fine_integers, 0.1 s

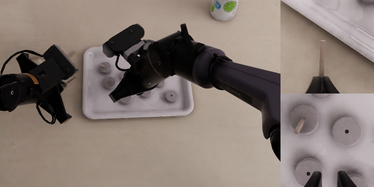R 327 10 61, 20 28 -94, 68 -73 -7, 12. L 315 174 50, 46 -23 -85, -75 -62 -24, 2. Camera 6 -1 696, 42 -1 -91, 4 -100 3
32736,972,6080,-27198,-10501,-4379,1194,31478,17429,4993,-26930,13687,-8458,245

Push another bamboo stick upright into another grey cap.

34020,-1194,8722,-26803,-9431,-3803,1174,31812,14195,7072,-26547,12992,-11092,0
